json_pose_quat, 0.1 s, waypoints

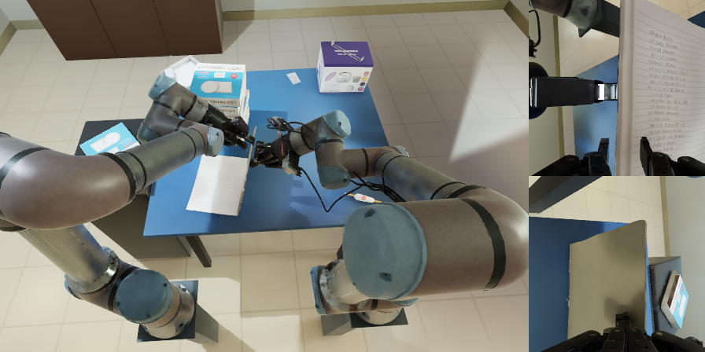R 388 31 184, 13 73 -67, 12 66 74, 0. L 452 47 206, -13 -73 -67, 11 66 -75, 35. Camera -161 21 974, 53 -2 -85, -6 -100 -1
{"right": {"position": [0.388, 0.031, 0.184], "rotation": [0.033, 0.080, 0.910, 0.406], "gripper": 0.000}, "left": {"position": [0.452, 0.047, 0.206], "rotation": [0.037, -0.079, -0.909, 0.407], "gripper": 0.035}}

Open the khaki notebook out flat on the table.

{"right": {"position": [0.382, 0.003, 0.176], "rotation": [0.034, 0.079, 0.910, 0.406]}, "left": {"position": [0.454, 0.059, 0.216], "rotation": [0.036, -0.079, -0.908, 0.410]}}
